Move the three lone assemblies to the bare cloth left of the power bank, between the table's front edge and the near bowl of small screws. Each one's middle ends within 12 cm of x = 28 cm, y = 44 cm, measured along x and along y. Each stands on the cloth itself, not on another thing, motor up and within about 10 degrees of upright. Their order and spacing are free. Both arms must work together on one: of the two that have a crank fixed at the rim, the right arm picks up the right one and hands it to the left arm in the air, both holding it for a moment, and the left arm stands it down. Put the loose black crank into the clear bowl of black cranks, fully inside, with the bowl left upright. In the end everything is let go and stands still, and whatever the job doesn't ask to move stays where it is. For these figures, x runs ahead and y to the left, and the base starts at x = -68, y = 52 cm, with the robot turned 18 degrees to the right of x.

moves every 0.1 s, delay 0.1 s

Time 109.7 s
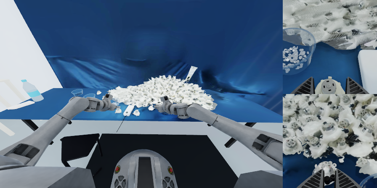C531 R536632413471553579593497537016e608582274 L438633409519566573597499475049e390572273 E500530

R583482506487500494490e527454515
R545484505495501497490e513476506
R511496500
R500503498
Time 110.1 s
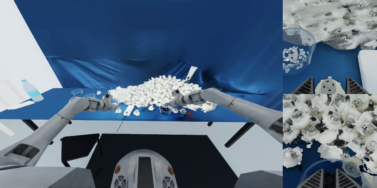C531 R563628411473568568592497540016e619566277 L438632405519566573597499476049e392571270 E500530

R500503498
R499503498
R499503498
R499503498
R500502499
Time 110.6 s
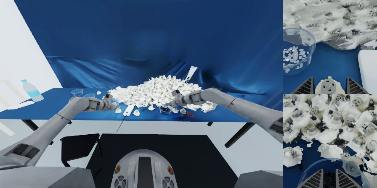C531 R563629411472568568592497540016e619566277 L438632405519566573597499476049e392571270 E500530

hold
hold
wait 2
L513499501500503499500e501499504
L545497502501511499500e501494514
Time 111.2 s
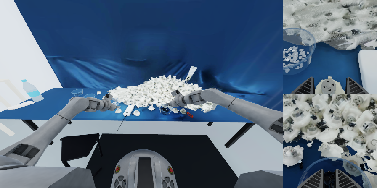C531 R563629411472569567591497540016e619566277 L439632405520566573597499475049e392571271 E500530

L577494501502520499500e502487525
L590492495503526500500e502480531
L583492488502527501500e501478530
L562495485501522502500e501479525
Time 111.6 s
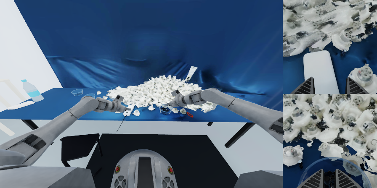C531 R563629411472569567591497540016e619566277 L472635400542566562585496447049e393566279 E500530

L535495491502514502500e500485516
L510493500502505501500e499493506
L500495503
L499498501
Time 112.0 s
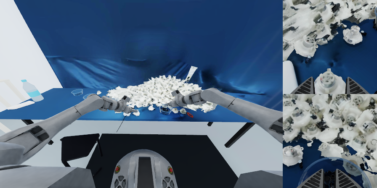C531 R563629411472569567591497540016e619566277 L485634396551566555575498433049e394561285 E500530

hold
hold
R501515501 L503507506
R501530501500501499490 L505516512
R499533500 L507517513501501500500
